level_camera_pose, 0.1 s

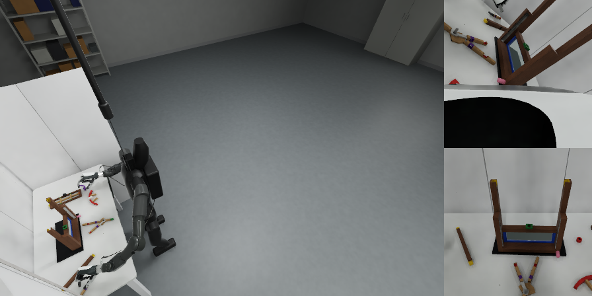R -1160 1528 1025, -3 26 -96, -68 -71 -18, 44, tips -61 120 175, -55 187 167, -41 122 106, -58 127 97, -85 124 93. L -903 1628 337, -29 50 -82, -94 0 33, 25, tips -6 129 185, -6 175 180, 5 124 115, 24 130 113, 45 130 116. Camera 1692, 0 72 70, 100 0 0
R210882506497526404432429482044t500500500i500500500m500500500r500500500l500500500 L274907334471550418406500533025t500500500i500500500m500500500r500500500l500500500

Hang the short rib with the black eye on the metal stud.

R210882506497526404432429482050t500501500i500499500 L273914333471550418406499533032t500501500i500499500
